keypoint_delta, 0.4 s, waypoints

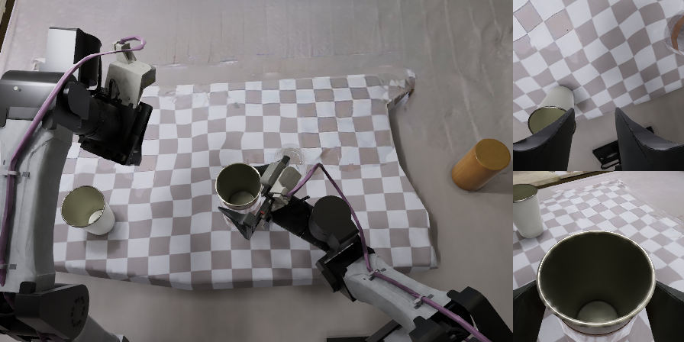R -48 729 281, -86 -2 51, 51 0 86, 86. L -231 654 320, 20 93 31, 91 -6 -42, 40. Camera 855, -2 92 40, 100 2 0

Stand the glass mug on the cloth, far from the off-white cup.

R501503499498503496503504504 L555491502492502507491497505
